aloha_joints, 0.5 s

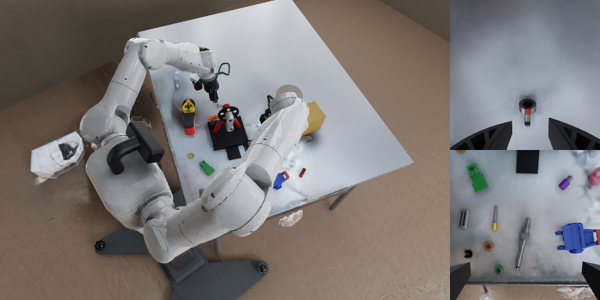R joints 64 -70 -65 -93 90 38 65, 391 -122 334, -5 21 -98, 94 -32 -12, 89. L joints -24 -61 81 -65 68 -30 30, 525 357 61, 15 -8 -98, 49 87 1, 38. Camera -6 -449 1199, 30 41 -86, 81 -59 0
[-0.413, -1.058, 1.406, -1.135, 1.179, -0.518, 0.528, 0.42, 1.124, -1.223, -1.142, -1.629, 1.569, 0.660, 1.129, 0.99]

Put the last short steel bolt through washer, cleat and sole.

[-0.374, -1.065, 1.396, -1.110, 1.173, -0.507, 0.522, 0.43, 1.124, -1.223, -1.142, -1.629, 1.569, 0.660, 1.129, 0.99]
